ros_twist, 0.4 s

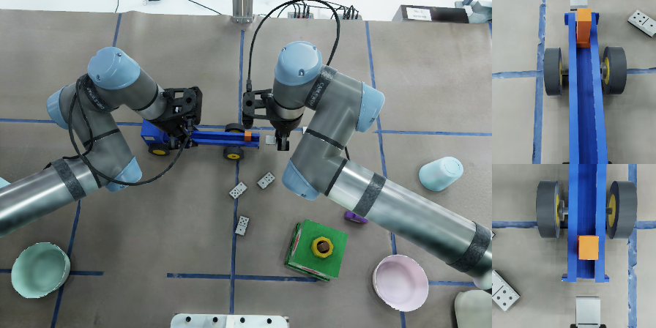R 546 -111 52, 0 -1 -100, 100 -1 0, 21. L 549 115 42, 0 -35 -94, -100 1 -1, 33. Camera 195 -22 807, 35 0 -94, 2 -100 1

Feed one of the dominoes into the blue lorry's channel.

right_twist: {linear: {x: -0.005, y: 0.010, z: 0.004}, angular: {x: 0.00, y: 0.00, z: -0.03}}
right_gripper: {position: 0.000}
left_twist: {linear: {x: 0.000, y: 0.000, z: 0.000}, angular: {x: 0.00, y: 0.00, z: 0.00}}
left_gripper: {position: 0.000}
